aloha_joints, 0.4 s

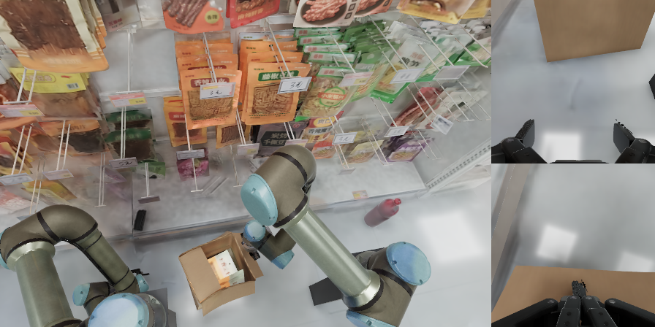R joints 129 -23 128 -195 -93 -69, 220 -30 240, 1 -4 -100, -95 -32 0, 0. L joints 119 18 111 -202 -128 -55, 177 432 56, 8 -66 -75, -100 -5 -7, 88. Camera -61 162 1539, 47 -17 -86, -19 -98 9
[2.077, 0.316, 1.936, -3.523, -2.239, -0.968, 1.00, 2.256, -0.396, 2.227, -3.399, -1.618, -1.198, 0.00]

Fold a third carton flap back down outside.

[2.077, 0.316, 1.936, -3.523, -2.239, -0.968, 1.00, 2.236, -0.340, 2.214, -3.480, -1.525, -1.217, 0.00]
